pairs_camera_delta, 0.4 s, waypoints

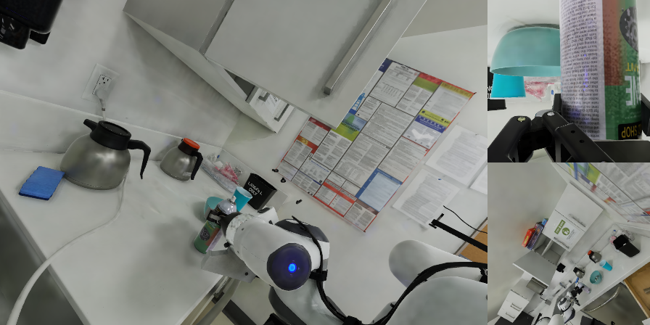R -70 167 604, -41 4 91, -81 -46 -35, 66. Camera 381, 53 -83 -15

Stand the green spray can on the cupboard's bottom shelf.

position x=+15 y=-23 z=-2 rotation rx=-0.4 ry=+0.1 rz=-0.6 grip=-41
